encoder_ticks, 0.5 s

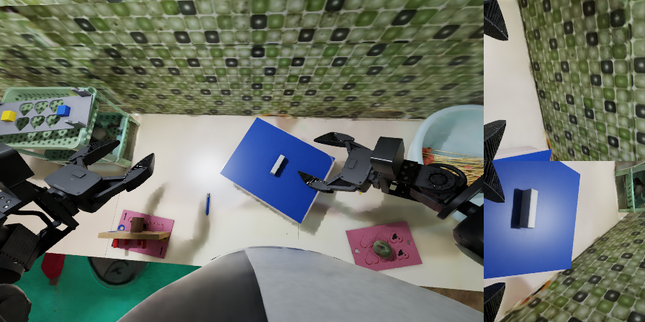R joints 26 -56 13 -141 -18 30 21, 296 -87 121, 40 69 -60, 90 -43 10, 92. L joints 56 7 48 -161 29 48 -34, 273 318 222, 79 -27 -55, -30 -95 3, 92. Camera 144 44 607, 26 8 -96, 6 -100 -6
2340,1407,2194,440,1838,2389,2289,92,2688,2124,2596,211,2374,2591,1661,92

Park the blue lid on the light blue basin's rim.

2343,1351,2293,450,1753,2323,2167,92,2688,2124,2596,211,2374,2591,1661,92
